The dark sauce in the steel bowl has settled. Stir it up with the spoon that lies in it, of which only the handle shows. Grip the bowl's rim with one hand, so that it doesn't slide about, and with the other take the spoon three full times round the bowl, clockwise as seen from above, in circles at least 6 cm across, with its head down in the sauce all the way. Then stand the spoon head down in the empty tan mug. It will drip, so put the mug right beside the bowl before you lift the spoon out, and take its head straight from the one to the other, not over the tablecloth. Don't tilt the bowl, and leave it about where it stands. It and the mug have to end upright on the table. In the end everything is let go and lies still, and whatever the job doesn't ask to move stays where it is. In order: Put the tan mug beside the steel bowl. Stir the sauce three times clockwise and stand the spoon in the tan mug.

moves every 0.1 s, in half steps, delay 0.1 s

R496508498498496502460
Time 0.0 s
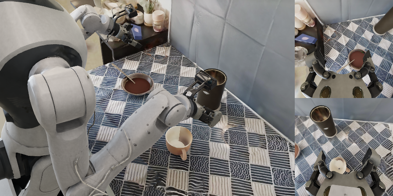C545 R554683422559561553563505423121e455679344 L489682527572560534540503409121e379675468

R494516496498490504460
R489534487493482510460
R485546479489476513460
R486554475487472515460
R486556475487470515476
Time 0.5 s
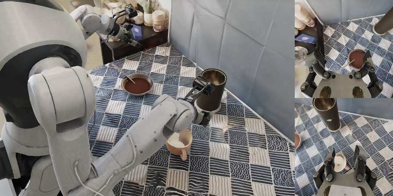C545 R549692421542569559576509436045e459678340 L489682527572560534540503409121e379675468

R488554475487472515491
R488552475489472515500
R495530484493484508500e530484468
R499526484494488506500e530482466
R489532489491480509500
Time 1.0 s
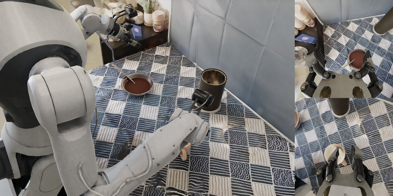C545 R545702417521576561587513453036e466675333 L489682527572560534540503409121e379675468

R491534485491482509500
R497520490496488506500
R497516492496492504500e524484476
R494516494496492504500e526480474
R495516492494490504500
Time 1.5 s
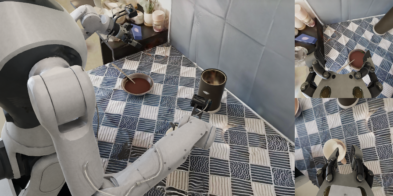C545 R543709415510580559591517462036e472671328 L489682527572560534540503409121e379675468

R496514494496492504500
R498512494498492504500
R496514494498492504500e519484483
R496512494496494502500e521482481
R498508494
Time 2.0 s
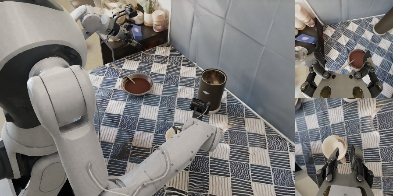C545 R541712414503582558593519469036e476669326 L489682527572560534540503409121e379675468

hold
hold
hold
R502504500
R502510502
R500520504
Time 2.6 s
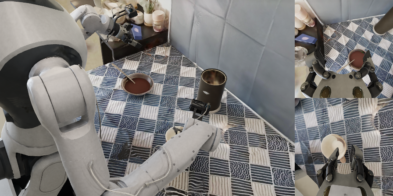C545 R542713414503582557593518468036e477668325 L489682527572560534540503409121e379675468

R497526508
R497532508
R497532508
R497532508
R497530508
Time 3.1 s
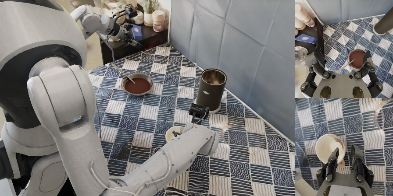C545 R542721415503582557593518469036e476669327 L489682527572560534540503409121e379675468

R498516506500500502464
R498504504500500502464
R500500502500500500478
hold
hold
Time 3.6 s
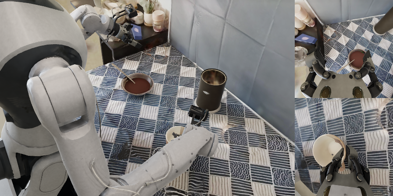C545 R542722416503582557593519469005e476670328 L489682527572560534540503409121e379675468

hold
R498492502
R496482504
R491466511
R489454519
R480460533
R471470542e502500502
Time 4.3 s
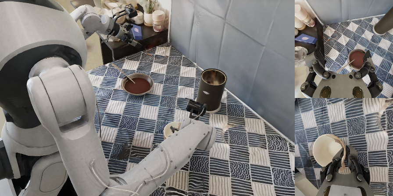C545 R539716419503583556593519468005e476670328 L489682527572560534540503409121e379675468

R458482553e499504508
R458488555
R456490557
R454488557
R456488559
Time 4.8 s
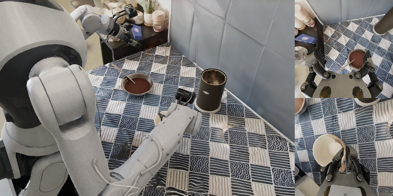C545 R528714432503583556593519468005e475672332 L489682527572560534540503409121e379675468

R456488559
R456488559e502508522
R454488559e504506522
R456488557
R456488559
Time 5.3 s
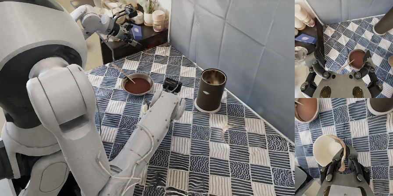C545 R518713445503583556593518468005e474675339 L489682527572560534540503409121e379675468

R456488559
R456488557
R471490536
R476492530e509500511
R478492531e513498513
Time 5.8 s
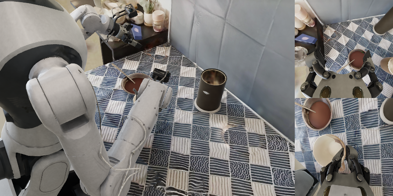C545 R509712456503582557593519468005e472677347 L489682527572560534540503409121e379675468

R476492532
R484494525
R487494521
R489494517
R489494517
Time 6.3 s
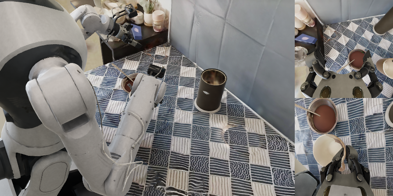C545 R504711462503582557593519468005e474677350 L489682527572560534540503409121e379675468

R489494513e512496503
R491494513e514496501
R493496512
R493496514
R493494512
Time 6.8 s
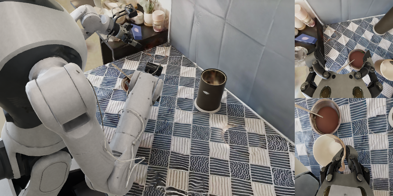C545 R502711464503583556593519468005e475677351 L489682527572560534540503409121e379675468

R497494508
R502494504
R502496504
R502496502
R500496502
R500496502
R500496502
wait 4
R500506502 L494506496496500496460
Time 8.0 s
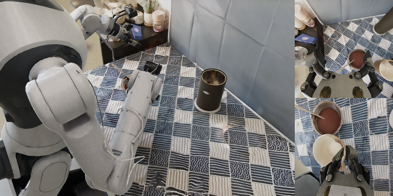C545 R502711465503582557593519468005e475677352 L489682527572560534540503409121e378675467

R500514504 L487512491493502491460
R500532504 L471530484485504485460
R498542504 L461540479479504479460
R494544502 L449550476475504478460
R494538502 L447554476474504476471
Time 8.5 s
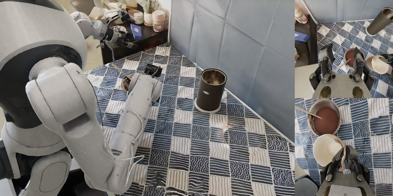C545 R502717467503582558593519468005e474678352 L484688521584550522534483408045e369672459

R496530500 L447554478474502476487
R496524498 L446556476474502476500
R496516498500498500528 L447554476476504476500
R496508498500498500528 L447556476476504476500
R496494494498500502520 L449552476474504476500
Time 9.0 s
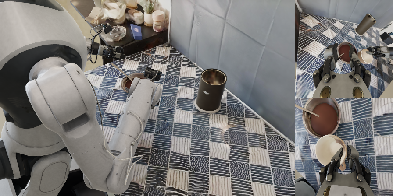C545 R502720468503581558593519469028e473678352 L472700514595530508521456413032e358667451

R497482490 L449554476474504476500
R498460494 L457548483473500482500
R502446494500500502500 L465544488471496488500e475488520
R507452517501498508500 L480526495470490494500e471486518
R512466535503498514500 L488524493470488504500
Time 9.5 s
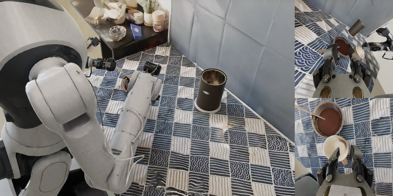C545 R501710468500581558593522470032e475677355 L463710511599516505515432428032e354665451

R514484553503498518500 L496514496470486506500
R516498559503498520500e534486558 L500512500468484506500
R514516557503498518500e532484552 L502510500468484506500
R516530553501498514500 L502510500468484506500
R509542547499498514500 L502508500470484506500
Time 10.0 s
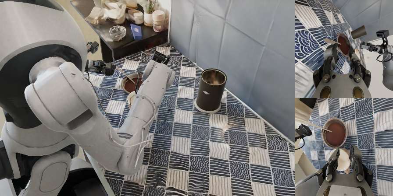C545 R505710482486578561588538473032e481675367 L462714511596525513528416454032e353664449

R507540541501498512500 L500506498476486504500
R504534528499498510500 L500502498482490503500
R505528520499500508500 L500504498482492503500
R505524518500500506500 L502504500484492503500
R503522512500500506500 L500504500488494503500
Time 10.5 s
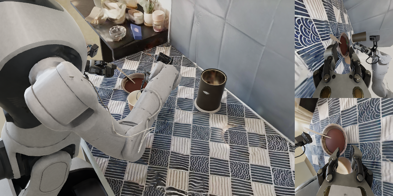C545 R506717491479576562586545474032e483672376 L462717511593532517536410474032e354663445

R503518510 L500502500490494501500
R503516508500500504500 L500502500490494501500
R502514506 L500502500492496501500
R502510502 L500504502484492503500
R500506498 L500508504472484506500
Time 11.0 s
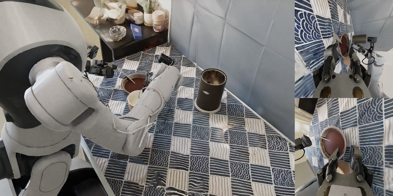C545 R507720493477574563584547475032e483671379 L462718511591536519539409486032e355663444

R500506496 L502506504470484506500
R498506496 L502504504474486504500
R498506496 L502498504486492501500
R500506496 L504496502
R500504496
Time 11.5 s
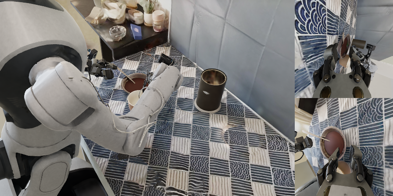C545 R507720493477574563584547475032e483671379 L461720511588543520543410506032e357664441

R500504496
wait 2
R498506502 L502502502
R498510506 L506504504
R495516516 L513506511
R493520522 L517508515
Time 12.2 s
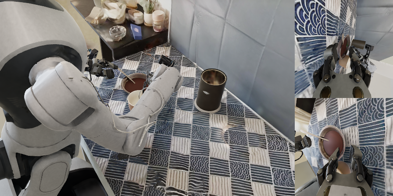C545 R506722494477575562584547474032e483671380 L463720512588543520543410507032e358665442

R493512516 L511506511
R493510512 L509506511
R495510514 L511508511
R493512514 L513506511
R497508512 L509506509
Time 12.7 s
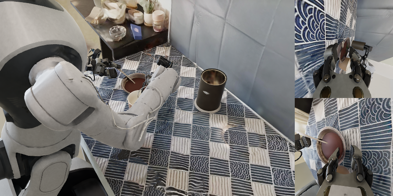C545 R505726497477575562584547474032e483670383 L466722515588543520542410507032e361667445

R497502508 L507506509
R500498504 L509506509
L509506509
L509506509502498500500
R500498502500498500468 L506504504502498500468
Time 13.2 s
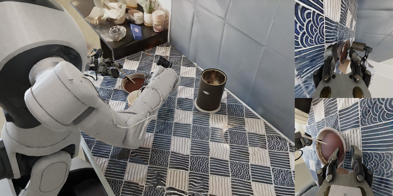C545 R505727498477575562584547474032e483670384 L468723518588543521542410507032e362668447

R500498502500498500468 L504500500500500500468
R500500502500500500482 L502500498500502500482
R500502500500500500491
R500502500500500500491
R500502500500500500491
